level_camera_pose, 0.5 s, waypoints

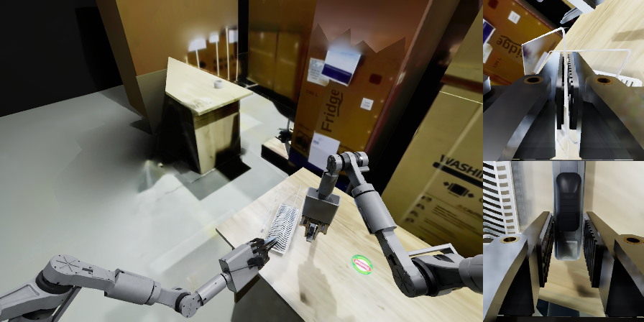R 248 717 463, 0 100 -1, 91 0 -42, 20. L 104 706 425, 72 20 67, 30 78 -55, 3. Base. Camera 838, 0 64 77, 100 0 0
R562679366500600499591500458020 L526677356572520567530578445003 B500500500

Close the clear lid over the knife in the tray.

R562679366500600499591500458000 L527677356572520566529578445018
